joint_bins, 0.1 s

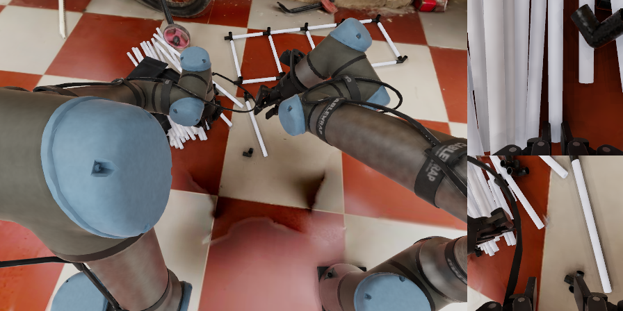R joints -64 -99 -116 -42 118 29, 492 -79 163, 0 50 -87, -1 -87 -50, 40. L joints -97 -115 -110 -47 90 -35, 532 108 19, 0 0 -100, 46 -89 0, 12. Camera 76 6 760, 41 0 -91, 1 -100 0

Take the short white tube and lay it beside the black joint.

128 128 128 128 128 128 117 127 136 126 122 128 127 0
